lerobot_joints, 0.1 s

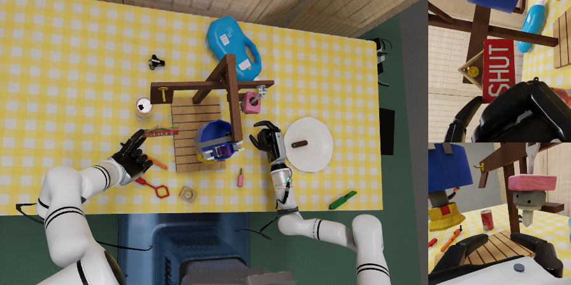R joints 43 -107 11 -76 -46 70 48, 477 -104 128, 42 91 8, 91 -40 -14, 29, tips -7 74 133, -5 125 140, -14 89 85, -32 88 81, -51 93 79. L joints -85 -54 40 -83 129 48 111, 445 239 209, 90 -43 -10, -16 -11 -98, 45, tips 13 63 135, 15 129 142, 20 86 84, 37 87 77, 56 94 73. Camera 347 258 1032, 10 -25 -96, -1 -97 25
{"right_j1.pos": 43.0, "right_j2.pos": -107.4, "right_j3.pos": 10.7, "right_j4.pos": -75.5, "right_j5.pos": -46.1, "right_j6.pos": 70.2, "right_j7.pos": 47.8, "right_grip.pos": 28, "right_thumb_x.pos": -7.0, "right_thumb_y.pos": 73.9, "right_thumb_z.pos": 133.3, "right_index_x.pos": -5.5, "right_index_y.pos": 125.2, "right_index_z.pos": 139.6, "right_middle_x.pos": -13.9, "right_middle_y.pos": 88.8, "right_middle_z.pos": 85.4, "right_ring_x.pos": -31.9, "right_ring_y.pos": 88.2, "right_ring_z.pos": 81.2, "right_little_x.pos": -51.0, "right_little_y.pos": 93.3, "right_little_z.pos": 78.7, "left_j1.pos": -84.9, "left_j2.pos": -54.1, "left_j3.pos": 40.0, "left_j4.pos": -83.0, "left_j5.pos": 129.4, "left_j6.pos": 48.3, "left_j7.pos": 111.5, "left_grip.pos": 43, "left_thumb_x.pos": 13.1, "left_thumb_y.pos": 63.3, "left_thumb_z.pos": 135.0, "left_index_x.pos": 15.4, "left_index_y.pos": 129.0, "left_index_z.pos": 142.2, "left_middle_x.pos": 20.2, "left_middle_y.pos": 86.4, "left_middle_z.pos": 83.8, "left_ring_x.pos": 37.4, "left_ring_y.pos": 87.5, "left_ring_z.pos": 77.2, "left_little_x.pos": 55.6, "left_little_y.pos": 94.1, "left_little_z.pos": 72.6}

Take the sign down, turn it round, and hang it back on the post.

{"right_j1.pos": 40.5, "right_j2.pos": -105.7, "right_j3.pos": 6.7, "right_j4.pos": -77.6, "right_j5.pos": -51.5, "right_j6.pos": 71.6, "right_j7.pos": 50.2, "right_grip.pos": 34, "right_thumb_x.pos": -7.0, "right_thumb_y.pos": 74.7, "right_thumb_z.pos": 133.1, "right_index_x.pos": -5.4, "right_index_y.pos": 124.7, "right_index_z.pos": 139.5, "right_middle_x.pos": -13.9, "right_middle_y.pos": 88.8, "right_middle_z.pos": 85.4, "right_ring_x.pos": -31.9, "right_ring_y.pos": 88.2, "right_ring_z.pos": 81.2, "right_little_x.pos": -51.0, "right_little_y.pos": 93.3, "right_little_z.pos": 78.7, "left_j1.pos": -77.9, "left_j2.pos": -54.9, "left_j3.pos": 38.0, "left_j4.pos": -84.2, "left_j5.pos": 128.3, "left_j6.pos": 52.8, "left_j7.pos": 115.2, "left_grip.pos": 0, "left_thumb_x.pos": 13.1, "left_thumb_y.pos": 63.3, "left_thumb_z.pos": 135.0, "left_index_x.pos": 15.4, "left_index_y.pos": 128.8, "left_index_z.pos": 142.1, "left_middle_x.pos": 20.2, "left_middle_y.pos": 86.4, "left_middle_z.pos": 83.8, "left_ring_x.pos": 37.4, "left_ring_y.pos": 87.5, "left_ring_z.pos": 77.2, "left_little_x.pos": 55.6, "left_little_y.pos": 94.1, "left_little_z.pos": 72.6}
